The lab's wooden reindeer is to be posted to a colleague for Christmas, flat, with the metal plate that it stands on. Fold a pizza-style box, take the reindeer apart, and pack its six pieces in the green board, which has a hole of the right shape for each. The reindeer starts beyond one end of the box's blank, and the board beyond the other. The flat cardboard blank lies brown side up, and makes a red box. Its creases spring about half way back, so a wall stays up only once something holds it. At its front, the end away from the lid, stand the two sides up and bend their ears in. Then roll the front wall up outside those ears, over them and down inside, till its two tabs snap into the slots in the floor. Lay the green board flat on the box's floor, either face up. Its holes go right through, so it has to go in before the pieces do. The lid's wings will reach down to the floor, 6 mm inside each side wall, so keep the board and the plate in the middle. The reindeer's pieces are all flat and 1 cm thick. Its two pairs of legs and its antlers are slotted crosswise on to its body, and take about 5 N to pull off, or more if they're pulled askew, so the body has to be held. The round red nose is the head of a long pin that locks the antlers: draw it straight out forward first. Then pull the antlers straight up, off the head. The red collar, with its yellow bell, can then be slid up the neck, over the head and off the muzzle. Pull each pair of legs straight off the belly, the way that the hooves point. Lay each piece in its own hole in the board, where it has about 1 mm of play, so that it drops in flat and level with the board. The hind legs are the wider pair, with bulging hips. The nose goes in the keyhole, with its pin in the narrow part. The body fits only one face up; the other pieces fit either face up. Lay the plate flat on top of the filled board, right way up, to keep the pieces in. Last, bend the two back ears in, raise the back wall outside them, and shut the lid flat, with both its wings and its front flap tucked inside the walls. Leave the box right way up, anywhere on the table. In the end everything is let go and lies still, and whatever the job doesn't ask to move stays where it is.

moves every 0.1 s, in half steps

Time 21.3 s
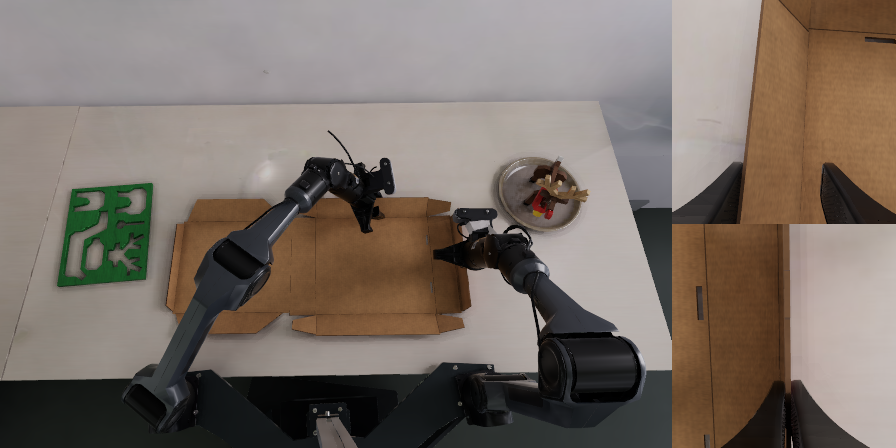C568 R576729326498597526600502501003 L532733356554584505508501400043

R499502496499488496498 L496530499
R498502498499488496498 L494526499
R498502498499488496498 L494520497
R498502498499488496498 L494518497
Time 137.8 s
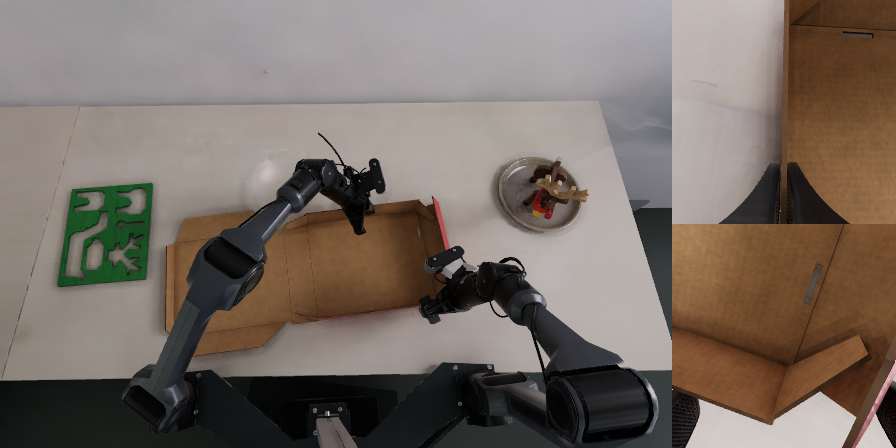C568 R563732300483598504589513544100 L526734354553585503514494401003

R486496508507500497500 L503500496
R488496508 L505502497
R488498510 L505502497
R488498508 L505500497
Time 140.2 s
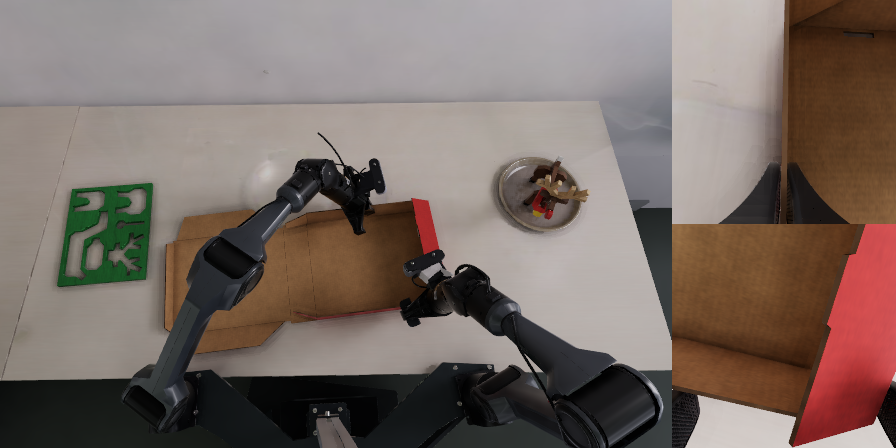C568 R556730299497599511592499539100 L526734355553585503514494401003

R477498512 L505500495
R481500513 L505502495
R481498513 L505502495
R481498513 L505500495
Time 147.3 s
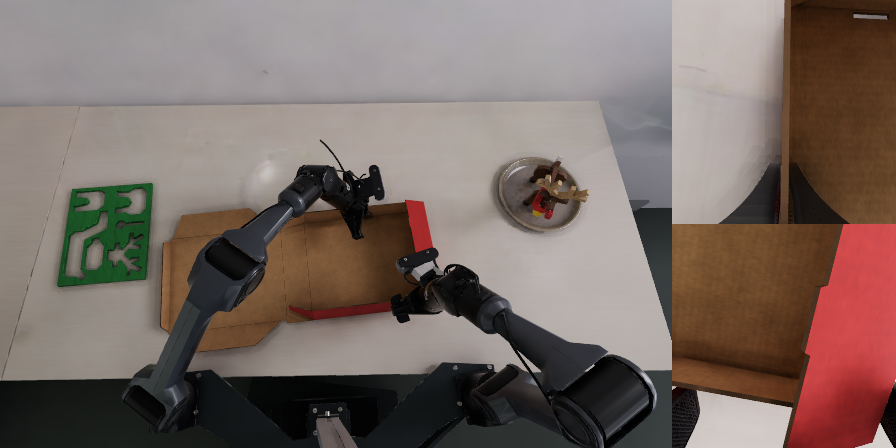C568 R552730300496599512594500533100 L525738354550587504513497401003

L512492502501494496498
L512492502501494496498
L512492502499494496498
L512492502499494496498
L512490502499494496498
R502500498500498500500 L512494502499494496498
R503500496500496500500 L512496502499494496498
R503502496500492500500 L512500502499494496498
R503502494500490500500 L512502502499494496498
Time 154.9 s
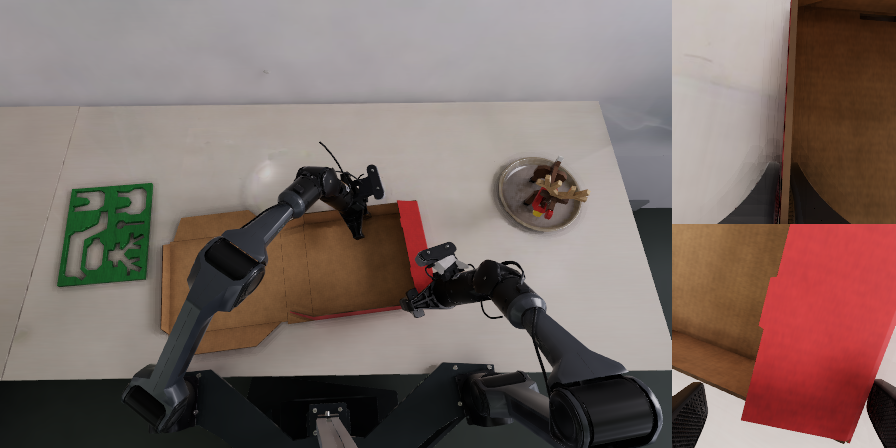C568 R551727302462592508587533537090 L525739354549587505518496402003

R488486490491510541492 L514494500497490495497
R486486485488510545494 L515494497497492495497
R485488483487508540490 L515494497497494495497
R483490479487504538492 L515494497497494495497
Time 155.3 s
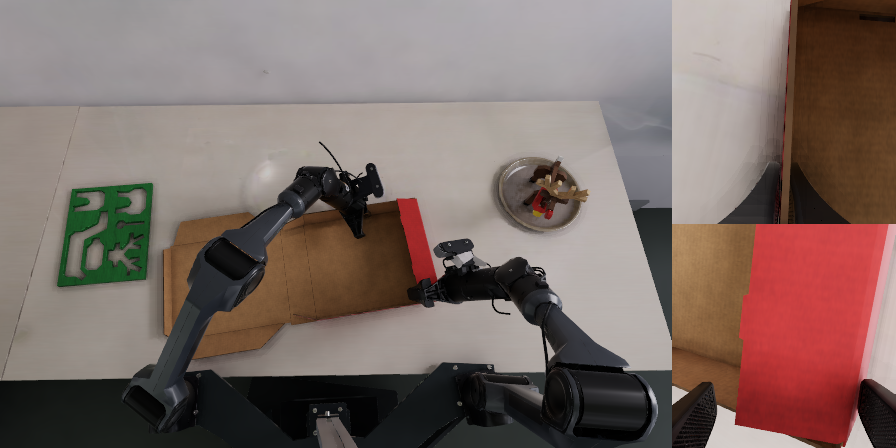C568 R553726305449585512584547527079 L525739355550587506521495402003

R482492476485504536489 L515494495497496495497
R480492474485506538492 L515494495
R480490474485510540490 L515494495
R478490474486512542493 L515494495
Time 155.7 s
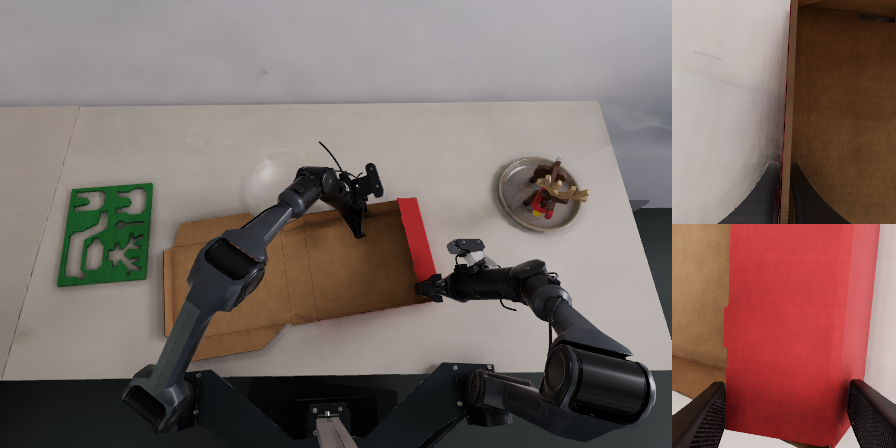C568 R555726307440579515580557521068 L525739355550587506521495402003

R478492474487512536488 L515494495
R478496474487514528488 L515494495
R476498473486516524482 L513494494
R474498473484520523486 L515494495
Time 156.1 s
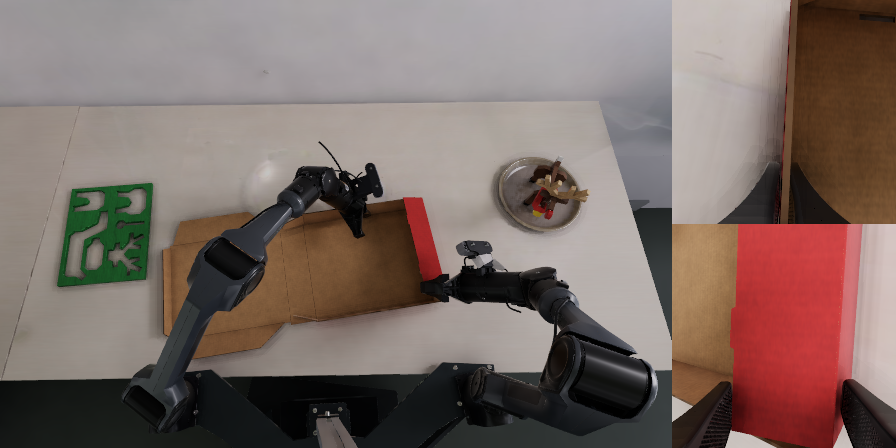C568 R558726307438576519578560518059 L524739355549587507520496402003

R470500472481518513486 L516494493
R463500471479514504488 L518494491495494495497
R459498470478514496487 L520494489495492495497
R459498468477512490488 L521494485493492495497
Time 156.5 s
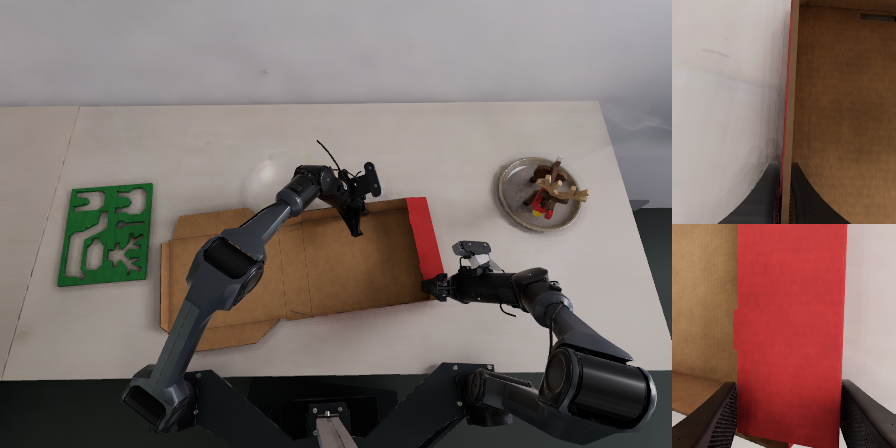C568 R558728308447582522585551515055 L523739356549587507519498402003

R461500467478512486487 L523494486493492495497
R466502465477514484488 L523494484493492495497
R468500466479512494490 L523494484493492495497
R471498466479512504490 L523494484493492495497
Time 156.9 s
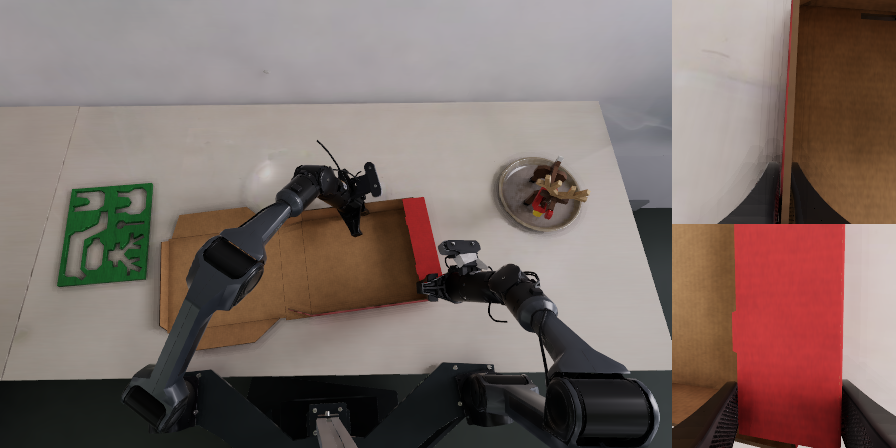C568 R557728308461589522592537513053 L523739356549587507518498402003

R473498467479512513490 L523494484493492495497
R473498467479512515490 L523494484493492495497
R475498467481512515490 L523494484493492495497
R475498467481512515490 L523494484491492494497
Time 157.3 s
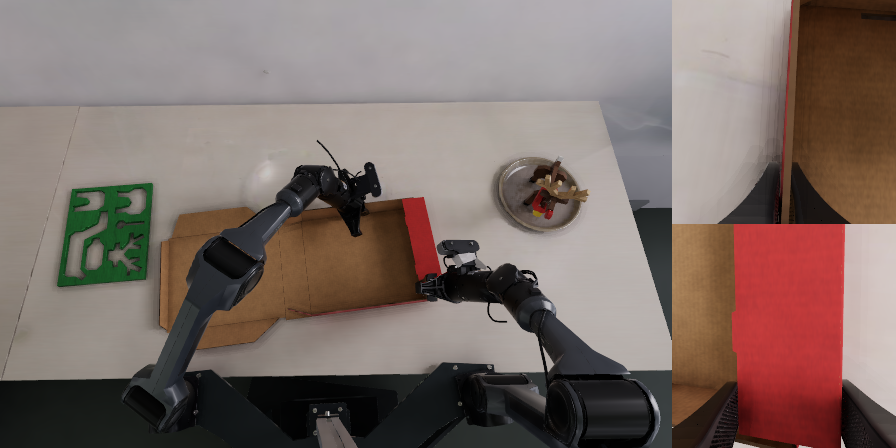C568 R556728308462590521592536513053 L523739356549587507518498402003

R475498467481512517490 L523494484491492494497
R475498467481512517490 L523494484493492495497
R475498467481510515490 L523494484493492495497
R475498467481510515490 L523494484491492494497
R475498467481512517490 L523494484491492494497
R475498467481512517490 L523494484493492495497
R475498467481510515490 L523494484493492495497
R482498476486508512490 L516492489494494497514
R487500483490506508490 L512490492496496497512
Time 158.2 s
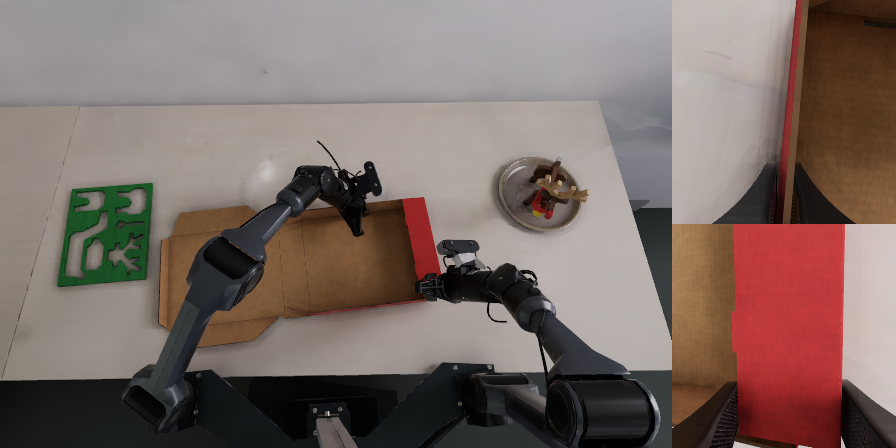C568 R556728308461590521592537511053 L525739356550586508523495403011

R493500493495502503490 L505488495500504500523
R504502501502498498490 L485488503509514506514
R503502496 L479464504509516508513
R501502494 L471440505509514508506
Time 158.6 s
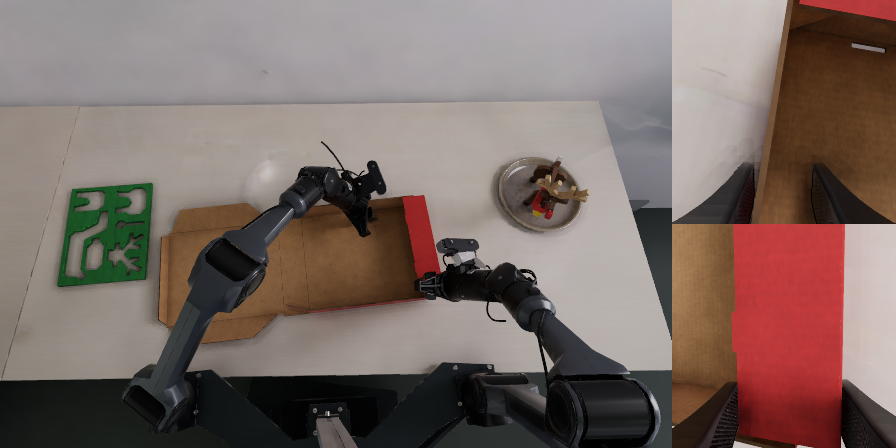C568 R556728309461590522592537512053 L527736355552585508525494403033

R497504491497498493490 L467420504509514508508
R494506489499500486490 L462412505509512506505
R492508486498500479490 L474422495511508504500
R495508485498502477490 L485432483512504502500
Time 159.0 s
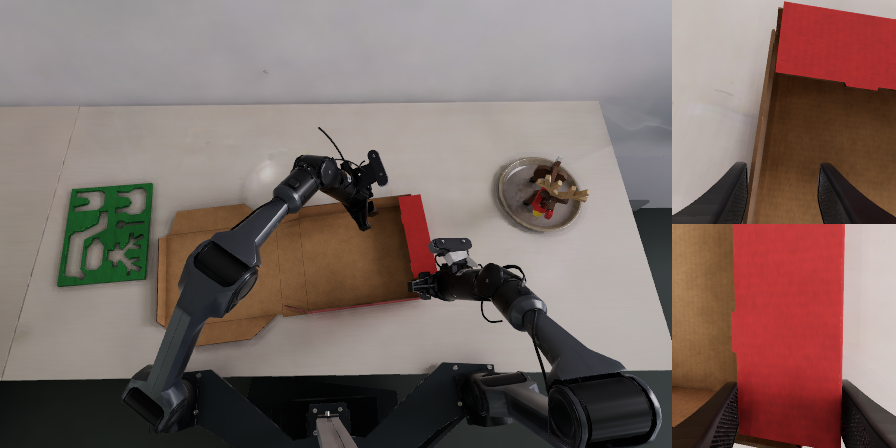C568 R554728309469592523595529513053 L527723353553585508524494403040

R497506485500502478490 L499454471512502500479
R498506487502500480490 L508476469514500499479
R502504488501500482490 L506492479514500499489
R506504489500500488490 L497496495514502500500
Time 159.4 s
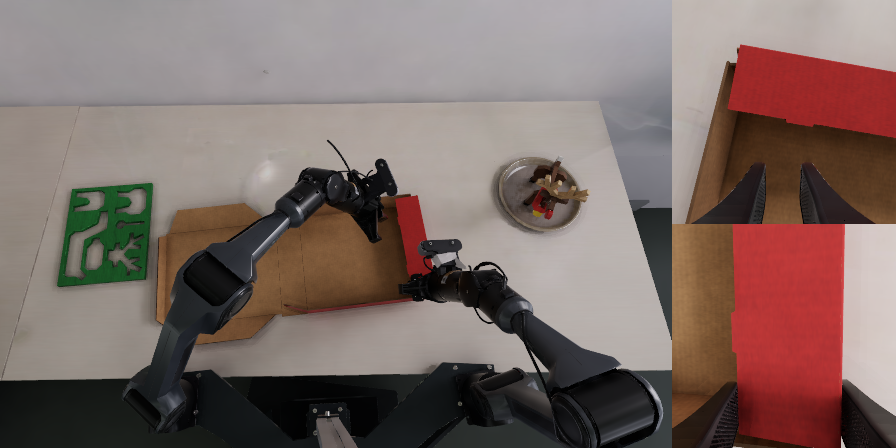C568 R552729309478595524597519512053 L532718345555582511527495404019

R508504489497500493490 L492496501514502500481
R508502489 L489494504514502502481
R508502489 L489494504514502502494
R510504488 L489494506514502502500
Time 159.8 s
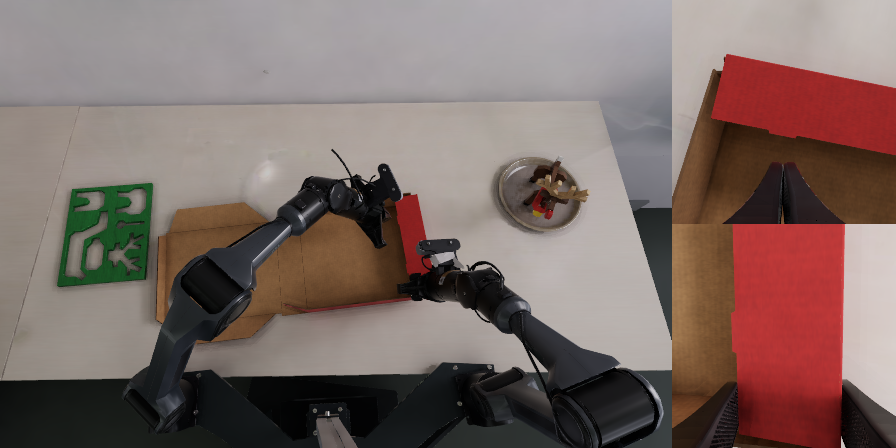C568 R552729309479595525598518512053 L534717343557581515530496405000

R511506486 L489496504514504502500
R511506486 L489496506514504502500
R509506485 L489496506514504502500
R509506485 L486496508513504504500
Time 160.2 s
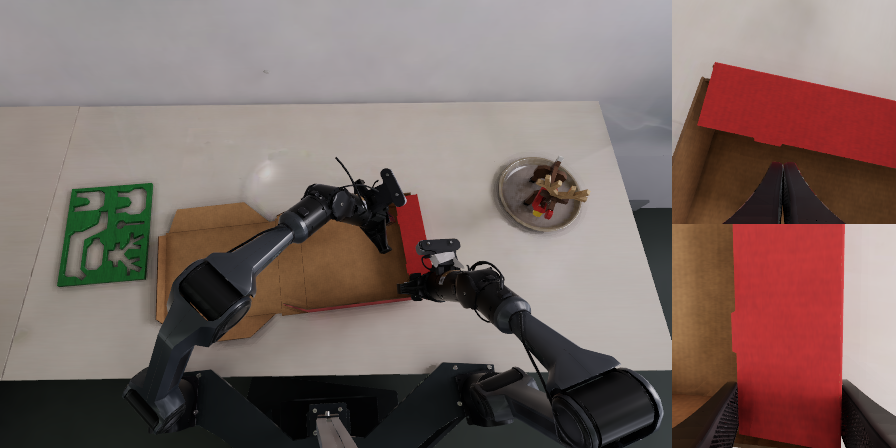C568 R552729309479595525598518512053 L536716341558580517532497405000

R511506486 L484498511513504506500
R511506486 L479500517511506506500
R511506486 L476500520511506506500
R509506485 L474502520513508508500
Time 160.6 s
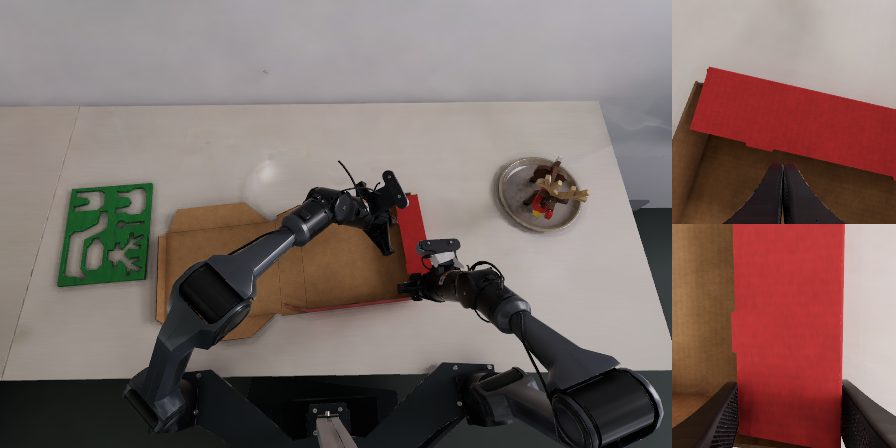C568 R552729309479595525598518512053 L537716340559579517533496406000

R509506485 L474502518513508508500
R511506486 L476502518513508508500
R511506486 L474502520513508508500
R511506486 L474502522513508508500
R509506485 L474502522513508508500
R509506485 L474502522513508508500
R511506486 L474502520513508508500
R511506486 L474502520513508508500
R511506486 L479500517511508506500
R511506486 L481500517509508506500
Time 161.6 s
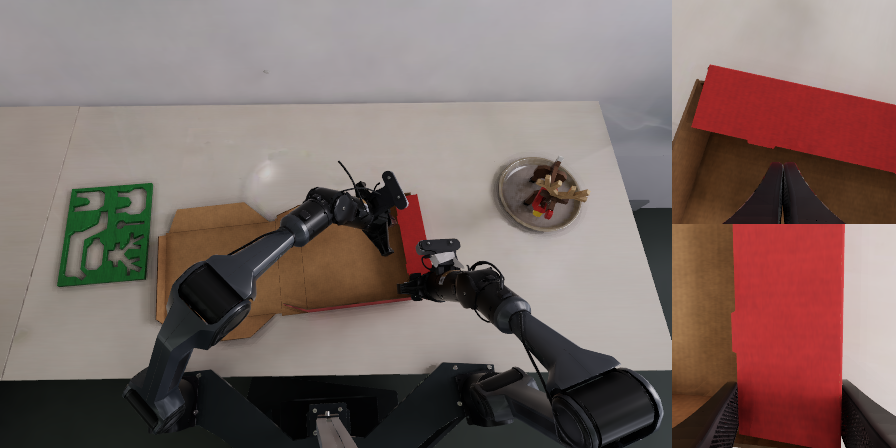C568 R552729309479595525598518512053 L536716340558579518532498405000

R509506485 L481500517509506506500
R509506485 L481500515509506506500
R509506485 L481500515509506506500
R511506486 L481500517509506506500
R511506486 L481500515509506506500
R511506486 L481500515509506506500
R511506486 L481500517509506506500
R511506486 L481500517509506506500
R509506485 L501500518508502501500
R509506485 L539502523507494497500
R509506485 L557502524507490493500
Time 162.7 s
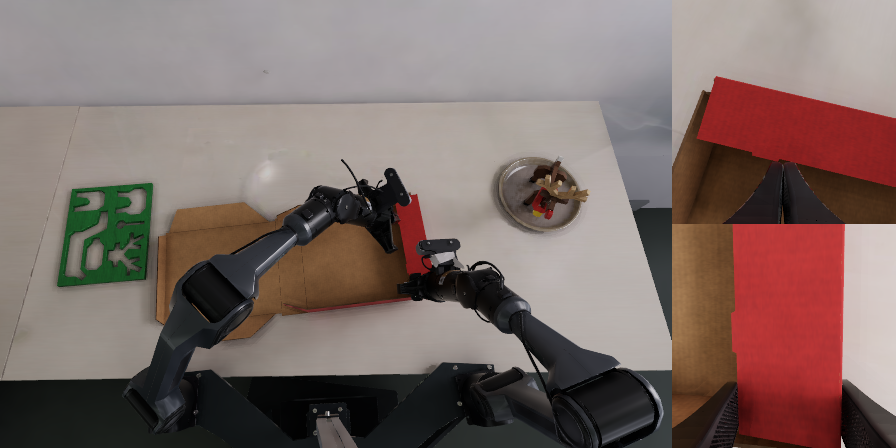C568 R552729309479595525598518512053 L540715342559578520535497406000

R511506486 L540508517507494497500
R511506486 L512510512506500503500
R508504487 L493508515507504505500
R508506487 L484504522507502505500
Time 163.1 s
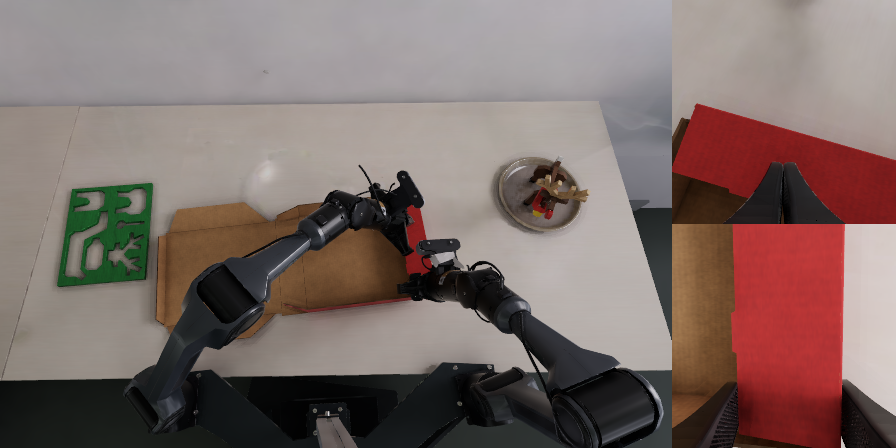C568 R552729309479595525598518512053 L546716340561577521538496407000

R509506485 L484506520507504505500
R509506485 L484506520507504505500
R508506487 L484506520509504506500
R508506487 L484506520509504506500
R509506485 L482506519509504506500
R509504485 L483508517509504506500
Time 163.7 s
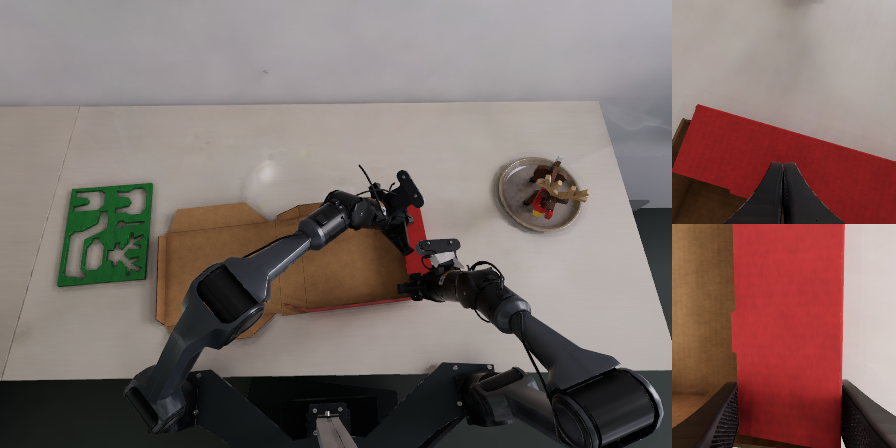C568 R552729309479595525598518512053 L546716341561576521538496408000

R509506485 L483508517507504505500
R508506487 L483508517507506507500
R509506485 L483506517507506507500
R509506485 L483506517507506507500
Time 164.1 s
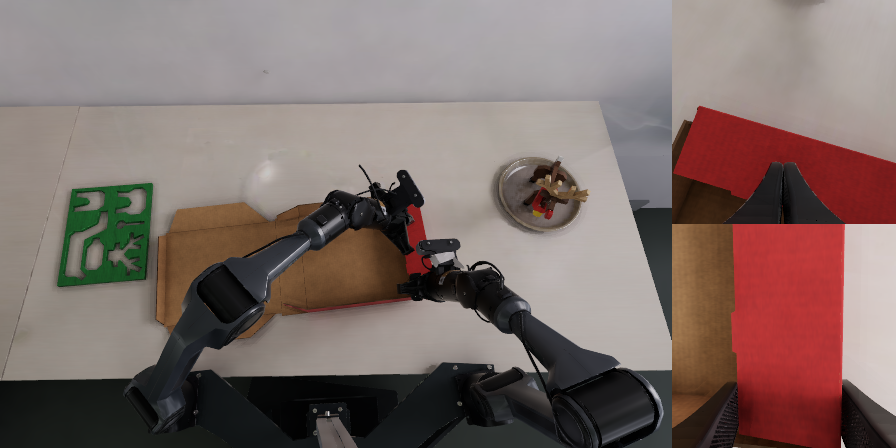C568 R552729309479595525598518512053 L546715341561576522538496408000

R508506487 L483508515507506507500
R508506487 L481510515507504507500
R509506485 L481510515507504507500
R508504487 L481510515507504507500
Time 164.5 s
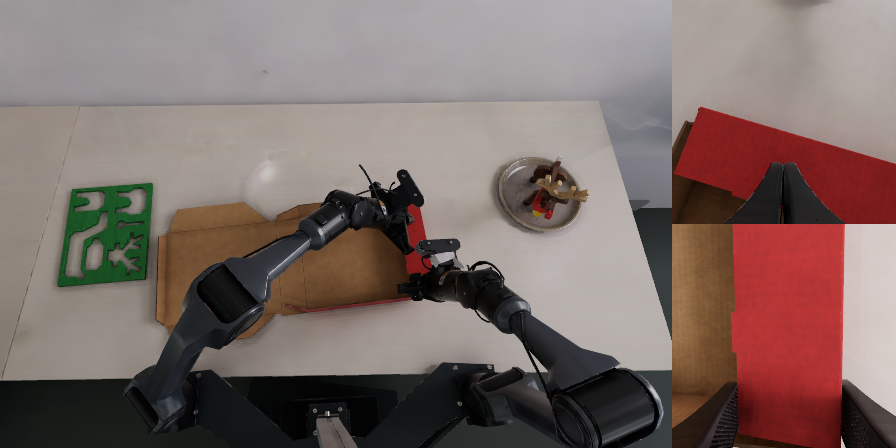C568 R552729309479595525598518512053 L546715341561576522538496408000

R509506485 L481510515507506507500
R509506485 L483510515507506507500
R509506485 L483510513505504505500
R509506485 L486510512505504505500
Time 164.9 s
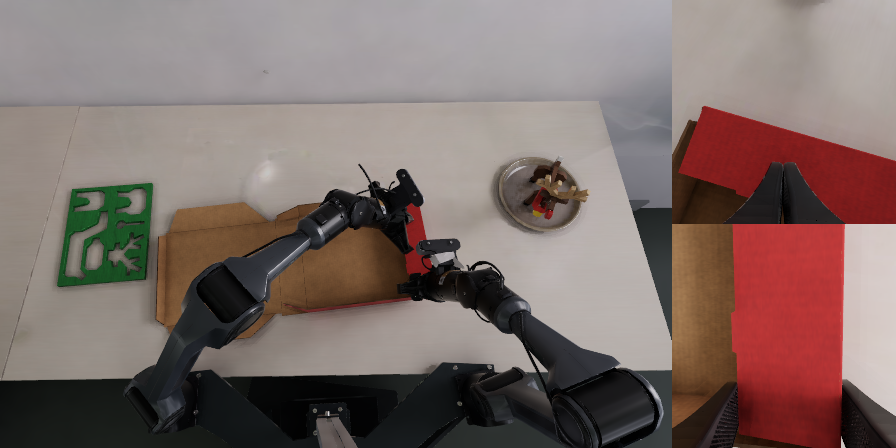C568 R552729309479595525598518512053 L545715341561576522538497408000

R509506485 L486508512505504505500
R508504487 L486508512505504505500
R508504487 L486508512505504505500
R506504491 L488508512505504505500
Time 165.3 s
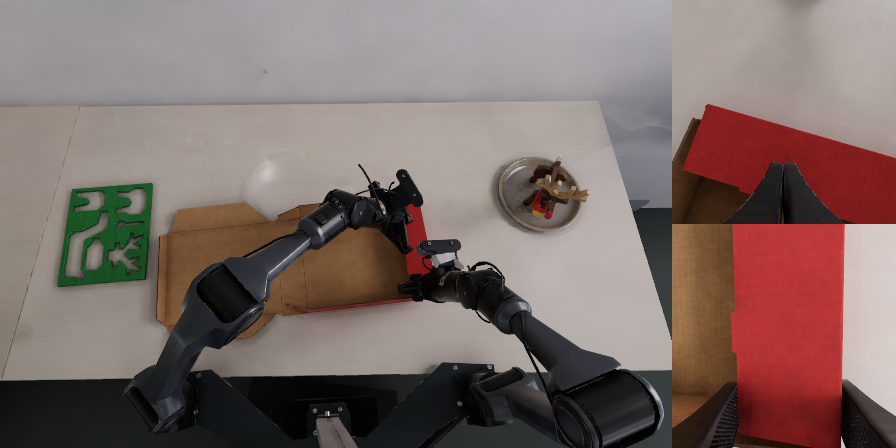C568 R553729309480595524598518512053 L545716341561576522538497408000

R506504491 L488508512505504505500
R506504491 L488508512505504505500
R506504491 L488510522506518499500
R506504491 L490514533510530492500
R506504491 L493514537511540486500
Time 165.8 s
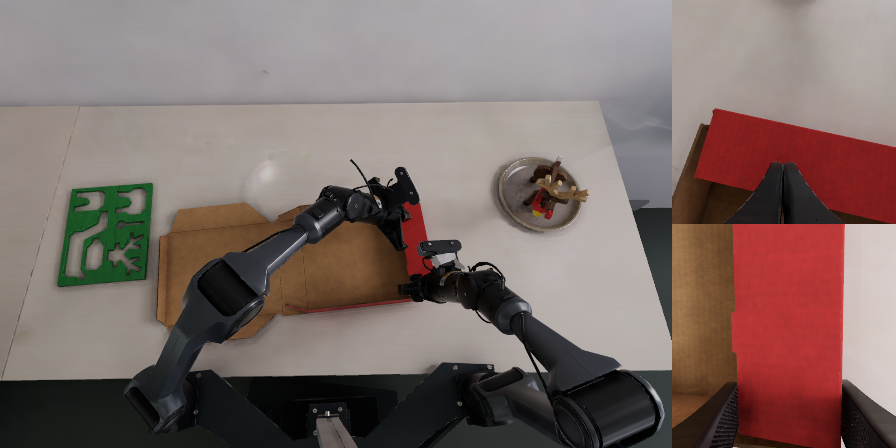C568 R553729308480595524598518511053 L544717345564574519530499404000

R505504493 L500512536509544481500
R503504494 L503512529507542483500
R501502496 L504514521507538483500
R501502496 L504518509504528489500
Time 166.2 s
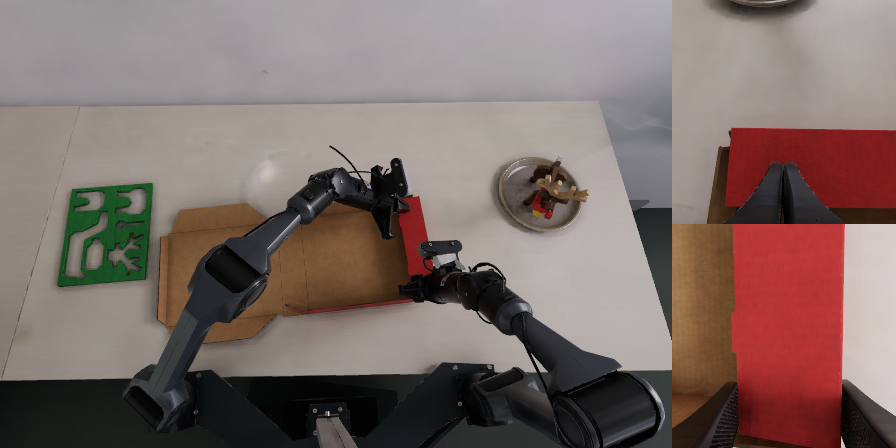C568 R553729308480595524598518511053 L545720350574567508510500401000

R501502496 L506522503504518491500
R501502496 L506522499501514494500
R501502496 L506522499501510494500
R501502496 L502514500501508496500
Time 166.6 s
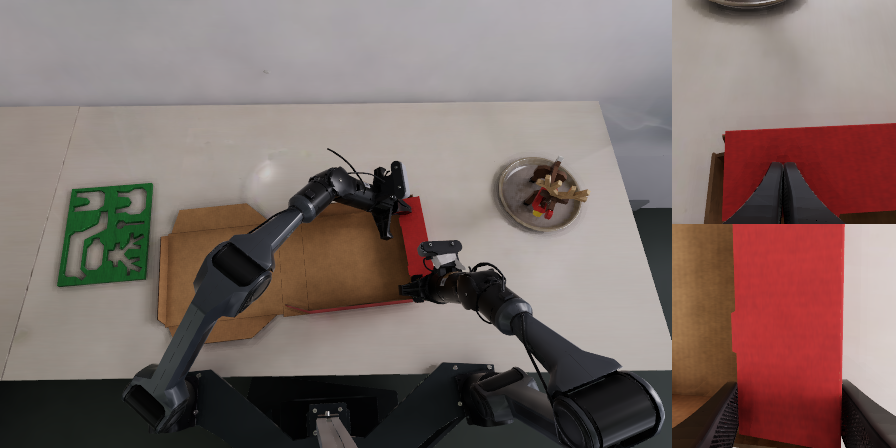C568 R553729308480595524598518512053 L547724350576564504505500400000

R501502496 L498506500501506496500
R496504497500498500509 L496502501
R492506497 L494506501
R488506498500498500514 L492512501
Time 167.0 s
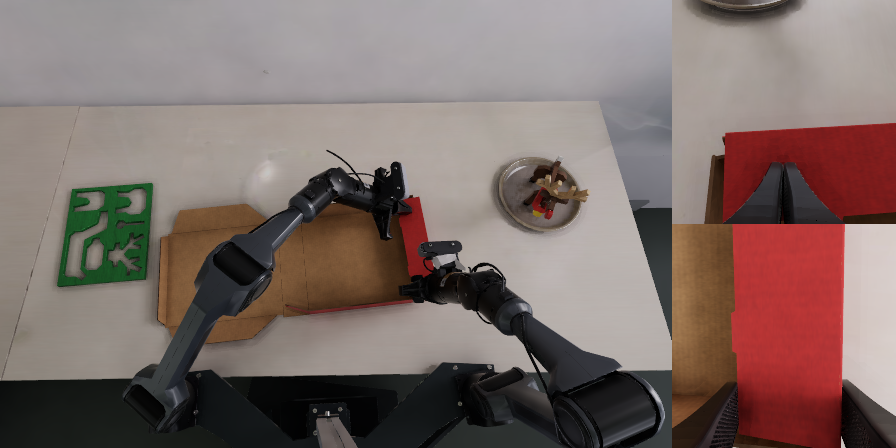C568 R553729308480595524598517512056 L547724350578563504504501400000

R484506499500500500509 L492516501
R485506503 L490522500
R489504504 L488526500
R493504507 L486532498
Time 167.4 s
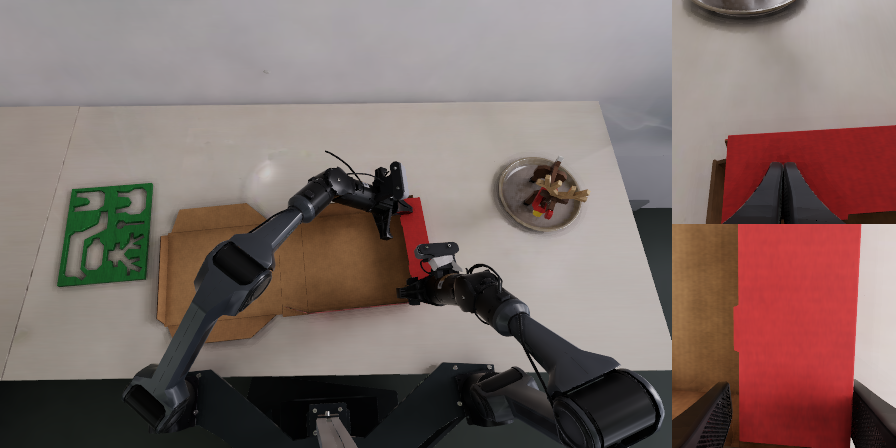C568 R552729307481595523598517513063 L547724350579561504504501400000

R493504507 L484536497
R493504507 L485536495499504506500
R493502507 L487534496499504506500
R493502507 L487534496499502506500
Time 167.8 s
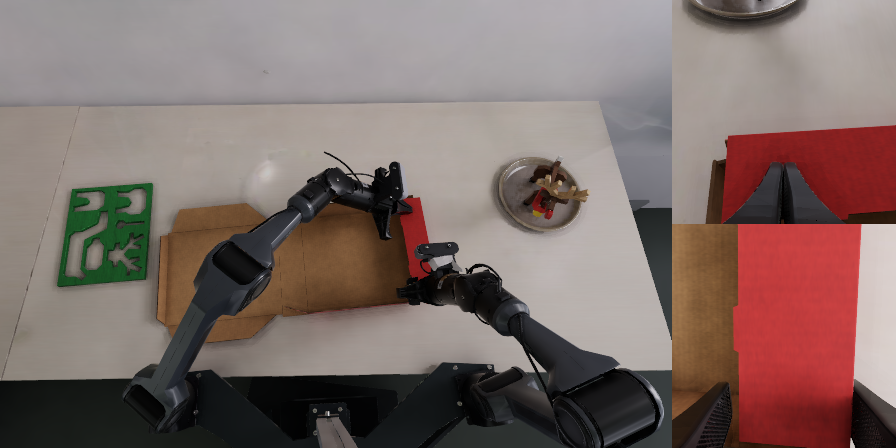C568 R552730307481595523598516513063 L547724350579561504504501400000

R493502507 L487534496499502506500
R493502507 L487534496499502508500
R493502507 L487534496499504508500
R493502505 L487534496497504506500
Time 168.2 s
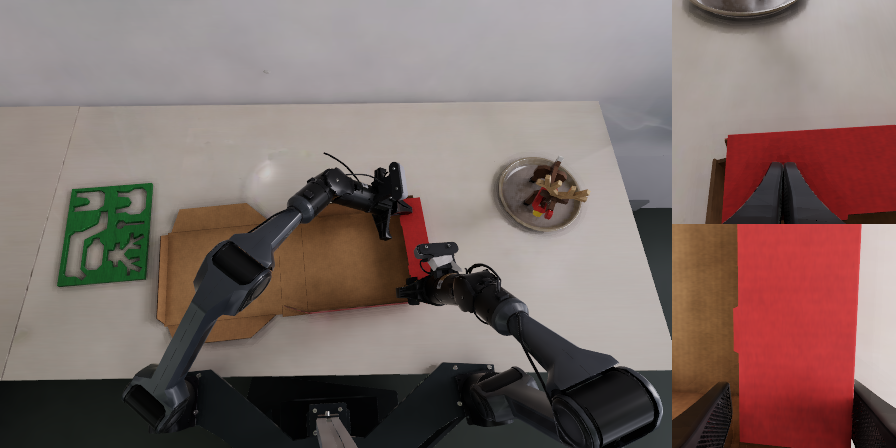C568 R552730307481595523598517513063 L547724350579561504504501400000

R493500505 L487532496499504506500
R495500503 L486532498499504506500
R495498503 L486532498499502506500
R495498503 L487532496497502508500
R497498504 L487532496497502508500
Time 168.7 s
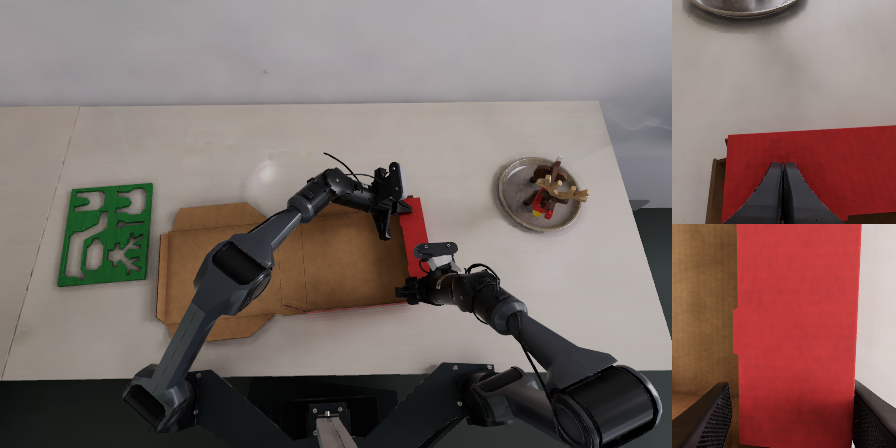C568 R552730307481595523598517512063 L547724350579561504504501400000

R497498504 L487532496497502506500
R497498504 L487532496499504506500
R497498504 L487532496499504506500
R497500504 L487532496499504506500
R497500504 L487532496499504506500
R497498504 L487532496497504508500
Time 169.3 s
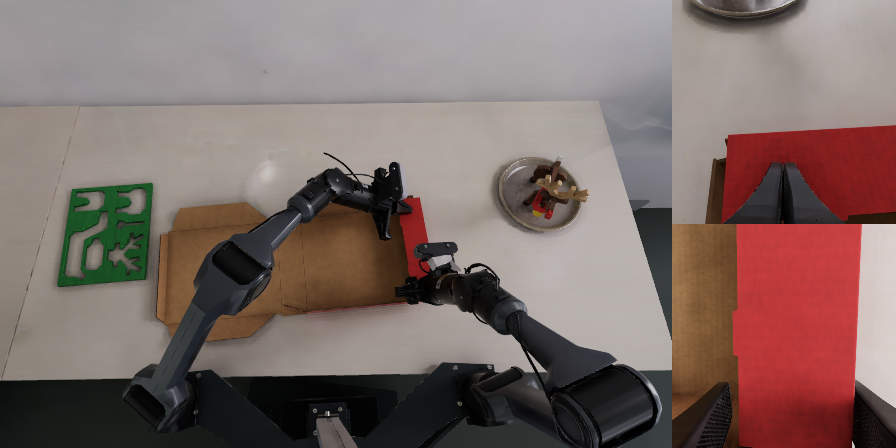C568 R552730307481595524598517512063 L547724350579561504504502400000

L487532496497502508500
L487532496499502506500
L486532498499502506500
L487532496499504506500
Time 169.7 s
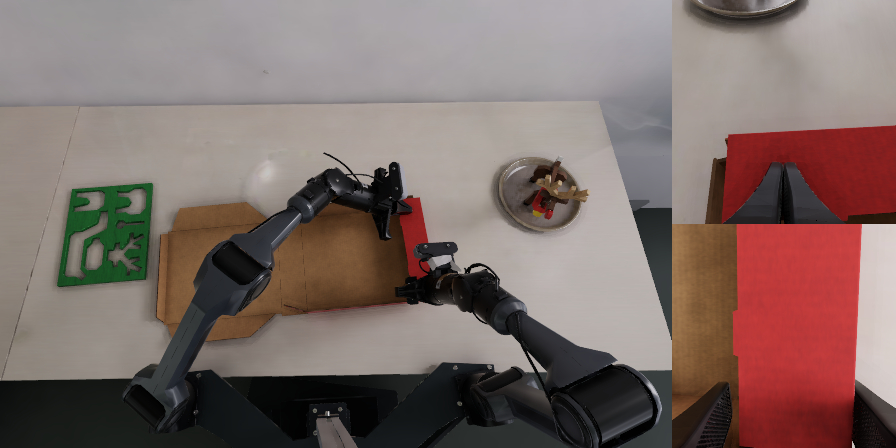C568 R552730307481595524598517512063 L547724350579561504504501400000

R500496502498500512500 L487532496497504506500
R500492502496500524500 L487532496499504506500
R502490500494500533500 L487532496499504506500
R501490494493500537500 L486532498499502506500
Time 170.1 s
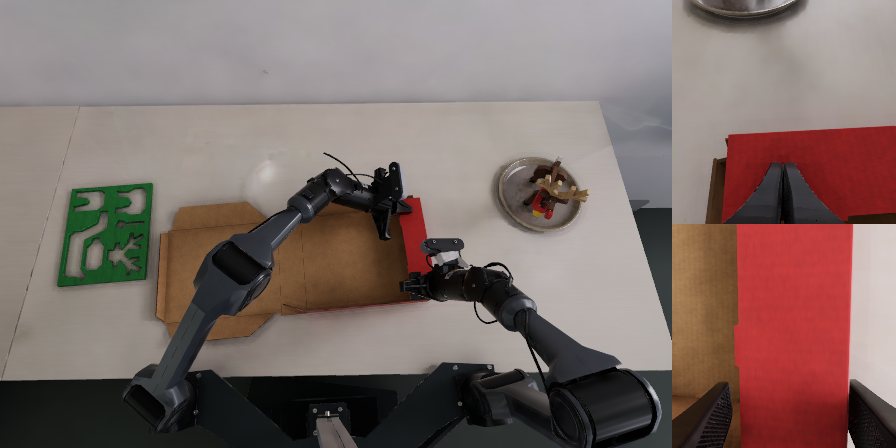C568 R552728309469592523595529510063 L547724350579561504504502400000

R500490490493498537500 L487532496497502508500
R500492486491496539500 L487532496497502508500
R499494486491496539500 L487532496497504506500
R499494486491496541500 L487532496499504506500
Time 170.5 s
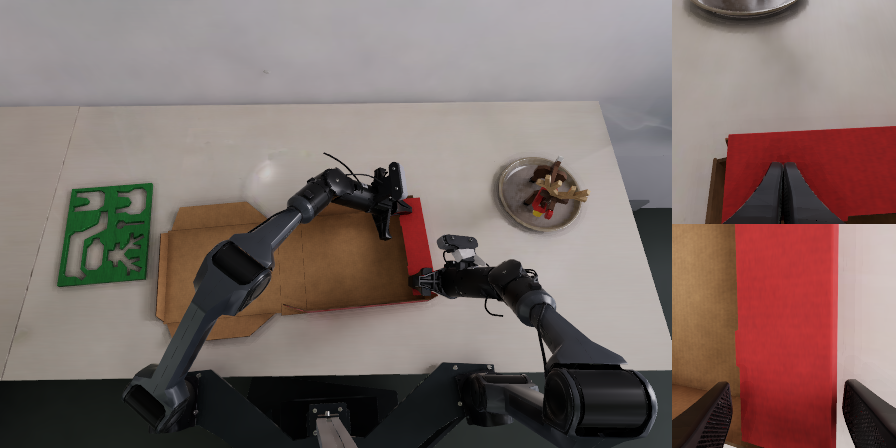C568 R553727310452585522587548509063 L547724350579561504504501400000

R500496486493496541486 L487532496499504506500
R504498489491498541486 L486532498499502506500
R500498488495498530493 L487532496497504506500
R496496489497498518500 L487532496497504508500
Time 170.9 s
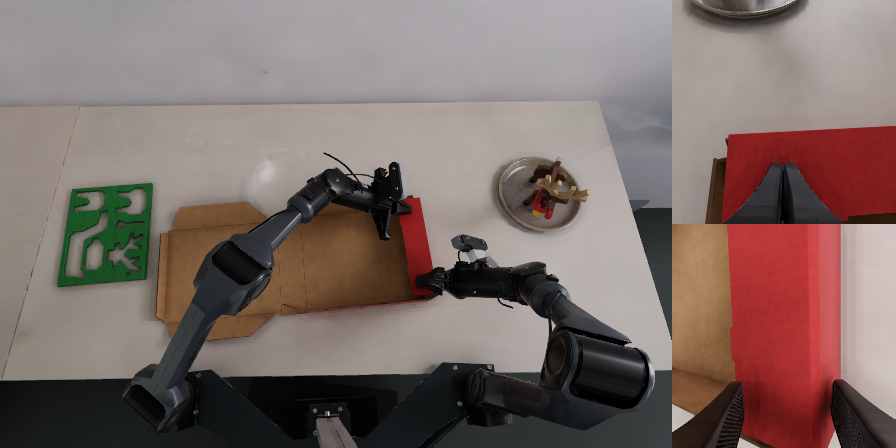C568 R554727310438576519578562506049 L547724350579561504504502400000

R494496491498498510500 L487532496497504508500
R492496488497498506500 L486532498499502506500
R492496488497498506500 L486532498499502506500
R492496488499498506500 L486532498499502506500
R492496490499498506500 L487532496497504506500
R492496490499498506500 L487532496497504506500
R492496488497498506500 L487532496497504506500
R494496489497498506500 L487532496499502506500
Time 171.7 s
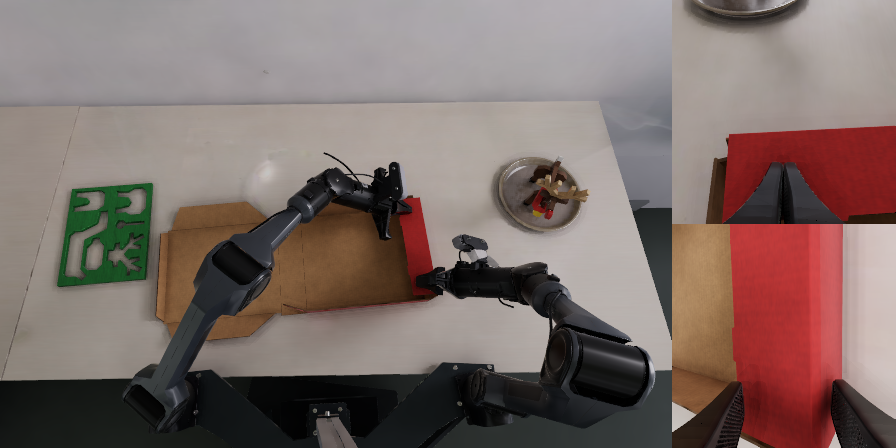C568 R554727310437576519578563506049 L547724351579561504504502400000

R494496489497498506500 L486532498499502506500
R494496489497498506500 L488530498499502506500
R494496489497498506500 L489528496497502506500
R494498489 L489528496497502506500
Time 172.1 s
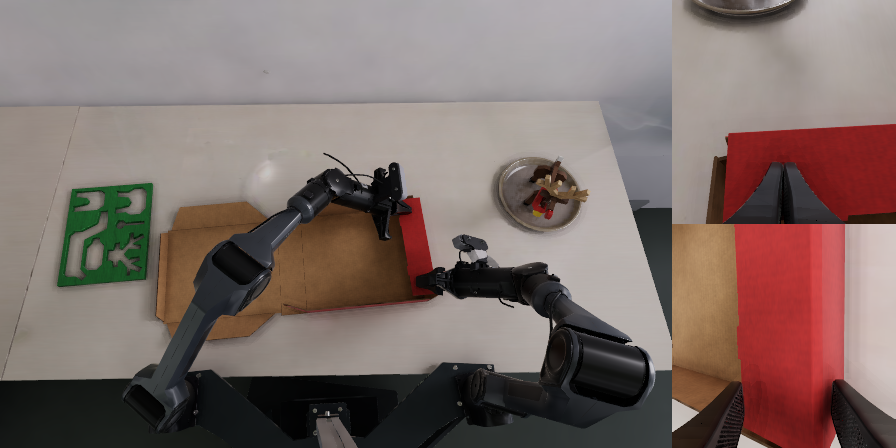C568 R554727310437575519577564506049 L547724351579561504504502400000

R494498491 L488528498497502506500
R494500491 L488528498497502506500
R496500491 L488528498497502506500
R496500491 L488528498499502506500
R494500491 L488528498499502506500
R494500491 L488528498497502506500
R494500491 L488528498497502506500
R494500491 L488528498497502506500
R496500491 L488528498499502506500
R496500491 L488528498499502506500
R495500493 L488528498499502506500
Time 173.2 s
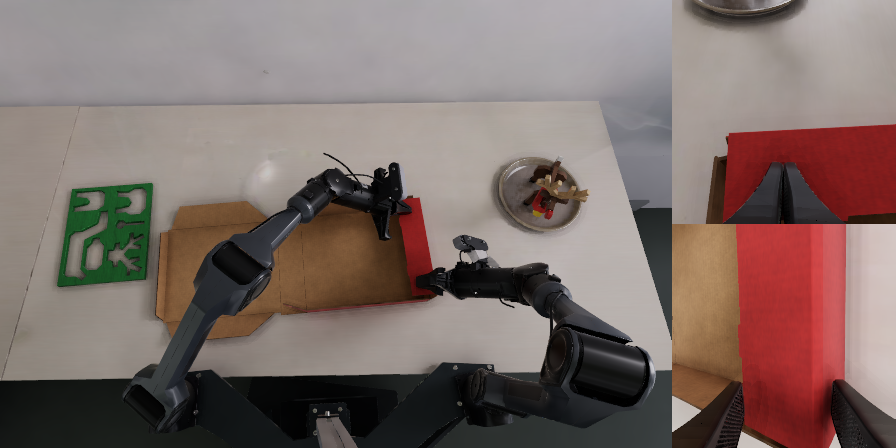C568 R554727310436575518577564506049 L547724351579561504504502400000

R495500493 L488528498497502506500
R495500493 L488528498497502506500
R495500493 L490526498
R495500493 L490526498
R497500493 L490526498
